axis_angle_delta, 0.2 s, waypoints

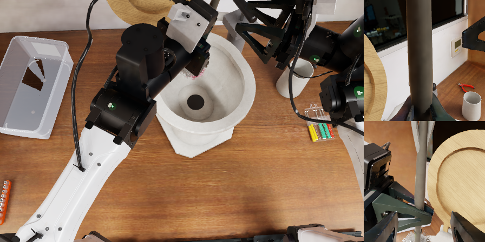R 369 -79 497, 44 89 7, 90 -44 -5, 50. L 397 -19 459, 75 -66 -8, -66 -74 -14, 12. Camera 21 54 901, 38 -3 -92, -5 -100 1

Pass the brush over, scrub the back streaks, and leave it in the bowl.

right position: -0.1 0.0 0.4; rotation: -0.08 -0.94 0.34 1.2; gripper: 5.0
left position: 0.0 0.0 0.0; rotation: 0.63 -0.59 -0.50 0.1; gripper: 0.0
